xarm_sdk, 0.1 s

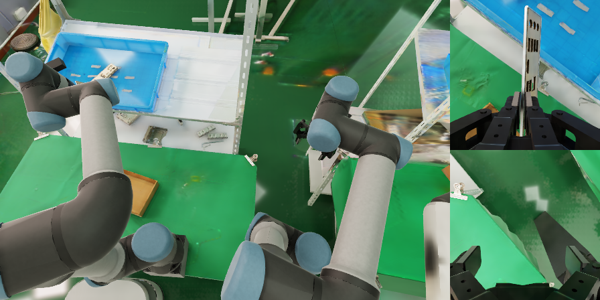R 319 -245 557, -2 -1 -100, -66 -75 3, 85. L 436 567 594, 41 3 -91, 50 -85 19, 4. Camera -158 37 1311, 51 1 -86, 6 -100 3
right.set_servo_cartesian([319.1, -245.1, 557.1, 178.6, 0.4, -41.5])
right.set_gripper_position(849)
left.set_servo_cartesian([436.4, 566.5, 594.2, 168.0, -21.6, 34.9])
left.set_gripper_position(41)

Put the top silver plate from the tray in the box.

right.set_servo_cartesian([319.1, -245.0, 557.0, 178.6, 0.4, -41.5])
left.set_servo_cartesian([436.9, 566.9, 550.4, 167.1, -19.8, 38.7])
left.set_gripper_position(0)
